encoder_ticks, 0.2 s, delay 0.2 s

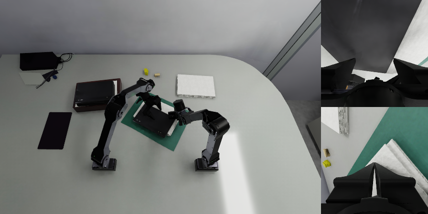R joints 29 103 37 15 11 -76, 351 -134 43, 63 14 -76, -75 -15 -65, 0. L joints -28 137 104 -65 36 90, 319 -5 54, -38 -46 -80, 86 -49 -13, 85. Camera -198 -16 1028, 50 -1 -86, 0 -100 1
2375,3223,2474,2213,2168,1184,0,1726,3611,3237,1307,2455,3077,85

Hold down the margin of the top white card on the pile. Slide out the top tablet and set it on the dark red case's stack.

2375,3224,2483,2184,2170,1184,0,1726,3594,3251,1265,2448,3075,85
